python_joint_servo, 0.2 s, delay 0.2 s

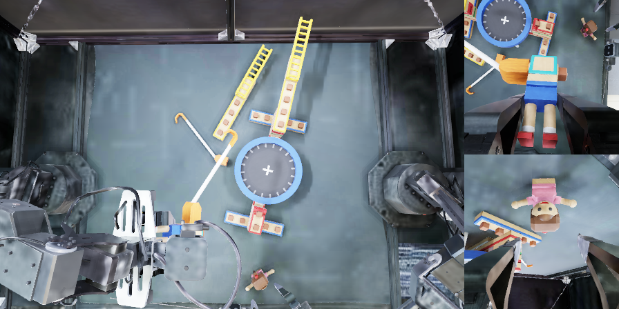R joints 47 26 -8 -31 80 -69, -252 -81 99, 42 28 -86, -57 82 0, 58. L joints -13 -5 -15 4 92 -13, -74 98 343, 1 -32 -95, -100 0 -1, 30. Camera 0 -7 853, 11 1 -99, 0 -100 -1
right.servo_j([0.816, 0.458, -0.142, -0.541, 1.396, -1.205])
right.gripper.move(0.058)
left.servo_j([-0.231, -0.084, -0.267, 0.077, 1.597, -0.234])
left.gripper.move(0.030)

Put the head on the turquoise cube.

right.servo_j([0.791, 0.474, -0.088, -0.551, 1.327, -1.180])
right.gripper.move(0.059)
left.gripper.move(0.000)
